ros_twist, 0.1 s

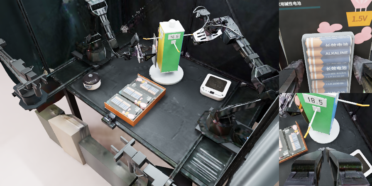R 131 -191 355, 23 55 -80, 92 -39 -1, 0. L 120 69 192, 77 -63 -1, -63 -77 -3, 50. Camera -758 -557 963, 53 44 -73, 64 -77 0

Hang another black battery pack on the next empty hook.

right_twist: {linear: {x: 0.000, y: 0.000, z: 0.000}, angular: {x: 0.00, y: 0.00, z: 0.00}}
right_gripper: {position: 0.000}
left_twist: {linear: {x: 0.025, y: -0.017, z: -0.002}, angular: {x: 0.00, y: 0.00, z: 0.00}}
left_gripper: {position: 0.037}
